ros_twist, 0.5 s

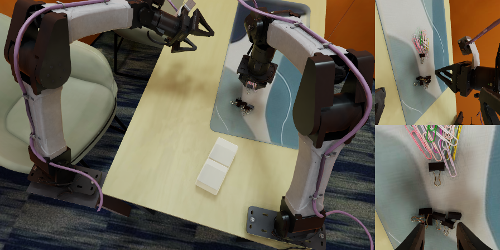R 392 -166 79, 5 -4 -100, -19 -98 3, 29. L 446 12 175, 18 -85 -49, -13 -52 85, 90. Camera -89 -66 707, 43 9 -90, 22 -98 0

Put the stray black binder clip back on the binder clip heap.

right_twist: {linear: {x: 0.025, y: -0.005, z: -0.037}, angular: {x: -0.01, y: 0.01, z: 0.00}}
right_gripper: {position: 0.028}
left_twist: {linear: {x: 0.000, y: 0.000, z: 0.000}, angular: {x: 0.00, y: 0.00, z: 0.00}}
left_gripper: {position: 0.090}
